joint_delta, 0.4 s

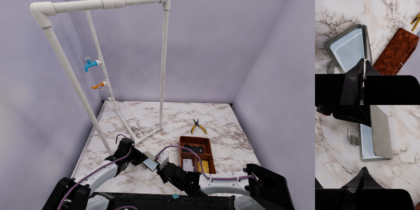R joints 71 90 39 20 21 11, 177 62 75, 58 64 -50, 74 -67 0, 0. L joints -19 71 25 0 16 -75, 256 135 57, 55 -46 -70, 53 -45 72, 0. Camera -85 68 834, 71 0 -71, 2 -100 1

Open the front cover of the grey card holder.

L449670780215411459500
